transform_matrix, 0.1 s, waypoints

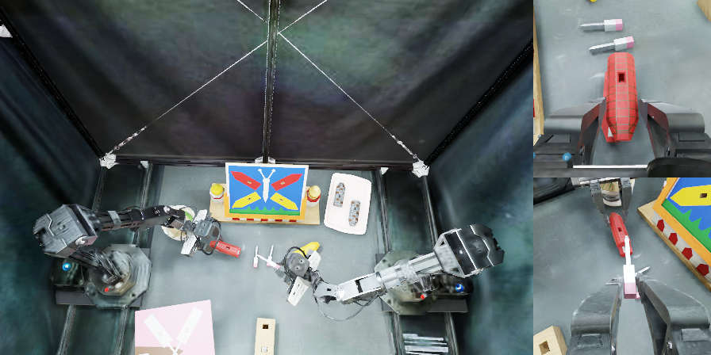R 8 -35 191, 43 74 -52, 86 -50 0, 12. L 98 148 63, -24 -72 -65, -95 30 1, 31. Camera -217 18 1244, 43 -2 -90, 2 -100 3
right matrix: 0.259 0.864 0.432 0.008 0.447 -0.504 0.739 -0.035 0.856 0.002 -0.517 0.191; gripper: 0.012
left matrix: -0.186 -0.954 -0.236 0.098 -0.628 0.300 -0.718 0.148 0.756 0.015 -0.655 0.063; gripper: 0.031

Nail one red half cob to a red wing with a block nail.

right matrix: 0.265 0.864 0.429 0.008 0.448 -0.504 0.738 -0.035 0.854 -0.003 -0.520 0.191; gripper: 0.000
left matrix: -0.191 -0.955 -0.226 0.102 -0.617 0.296 -0.729 0.143 0.763 0.000 -0.646 0.069; gripper: 0.000
